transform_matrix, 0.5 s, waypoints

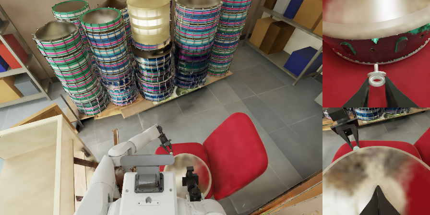R 326 -200 612, 84 8 -53, 9 -100 0, 0. L 522 -92 494, -70 -46 -55, -47 87 -14, 23. Camera -75 -58 1763, 65 3 -76, 1 -100 -3
right matrix: 0.529 0.091 0.844 0.326 0.050 -0.996 0.076 -0.200 0.847 0.002 -0.531 0.612; gripper: 0.000
left matrix: -0.545 -0.469 -0.695 0.522 -0.158 0.872 -0.464 -0.092 0.824 -0.143 -0.549 0.494; gripper: 0.023

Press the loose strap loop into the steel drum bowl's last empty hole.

right matrix: 0.532 0.090 0.842 0.326 0.054 -0.996 0.072 -0.200 0.845 0.007 -0.534 0.604
left matrix: -0.570 -0.390 -0.723 0.512 -0.083 0.903 -0.422 -0.105 0.818 -0.180 -0.547 0.499; gripper: 0.000
